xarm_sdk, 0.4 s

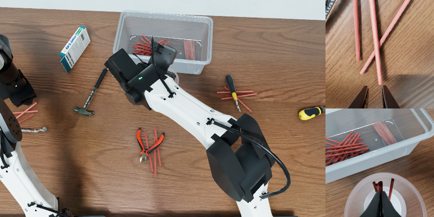R 422 12 157, 69 -29 -66, -40 -92 -2, 2. L 367 434 53, -7 4 -100, 77 64 -3, 14. Camera 1 -2 858, 40 1 -91, 4 -100 0
right.set_servo_cartesian([422.2, 11.6, 157.0, -177.9, -48.6, -25.3])
right.set_gripper_position(19)
left.set_servo_cartesian([367.2, 433.9, 52.5, -178.5, -4.2, 129.4])
left.set_gripper_position(119)

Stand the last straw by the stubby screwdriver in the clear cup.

right.set_servo_cartesian([420.2, 7.3, 141.9, -181.2, -48.5, -23.1])
right.set_gripper_position(0)
left.set_servo_cartesian([372.6, 434.2, 18.6, -178.7, -6.5, 134.6])
left.set_gripper_position(123)
